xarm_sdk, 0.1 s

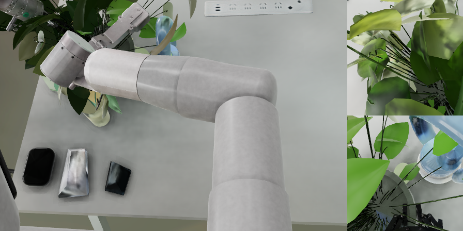R 524 36 112, 50 -11 -86, -64 -72 -28, 16. L 628 153 115, 21 -43 -88, -69 -70 18, 15. Camera 9 -211 857, 46 14 -88, 5 -99 -13
right.set_servo_cartesian([523.5, 35.9, 111.7, -162.2, -25.7, -49.3])
right.set_gripper_position(189)
left.set_servo_cartesian([628.3, 152.8, 115.1, 168.5, -26.6, -39.5])
left.set_gripper_position(176)

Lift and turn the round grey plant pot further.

right.set_servo_cartesian([524.0, 33.9, 112.7, -162.1, -25.7, -49.8])
right.set_gripper_position(0)
left.set_servo_cartesian([629.1, 154.8, 116.0, 168.5, -26.6, -39.5])
left.set_gripper_position(0)
